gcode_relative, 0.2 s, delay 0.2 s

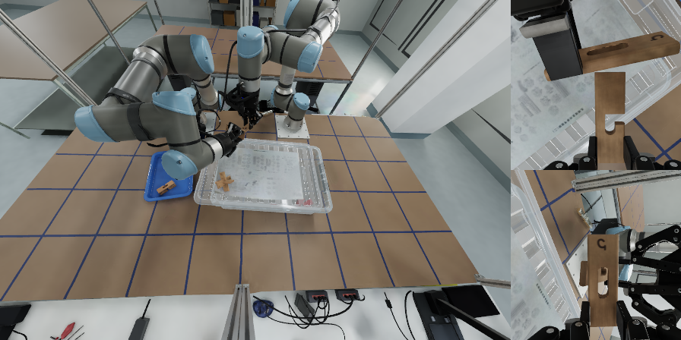R 454 -19 372, -76 45 -47, -40 24 88, 28. L 362 15 348, 0 0 -100, -66 -75 0, 28. Camera 870 7 819, -49 7 -87, 2 100 6

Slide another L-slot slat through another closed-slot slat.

T1 G91 G1 X-0.6 Y1.2 Z-9.8 A0.9 B0.1 C-0.1 S0.0
T2 G91 G1 X0.0 Y0.0 Z0.0 A0.0 B0.0 C0.0 S0.0
